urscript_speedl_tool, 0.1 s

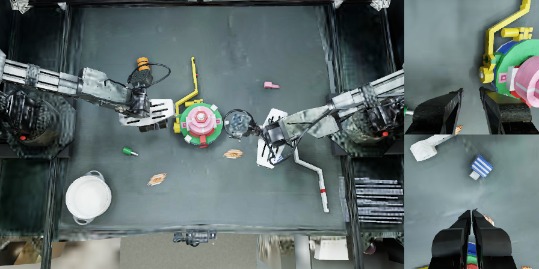R 175 923 195, -9 99 4, -31 1 -95, 0. L -115 921 251, 28 96 1, 95 -28 10, 20. Camera 990, 0 97 24, 100 0 0

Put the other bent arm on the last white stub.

speedl(in_tool([0.021, 0.011, -0.008, 0.02, 0.02, -0.28]), a=5) # right
rq_move(255) # right
speedl(in_tool([0.000, 0.000, 0.000, 0.00, 0.00, 0.00]), a=5) # left
rq_move(179) # left
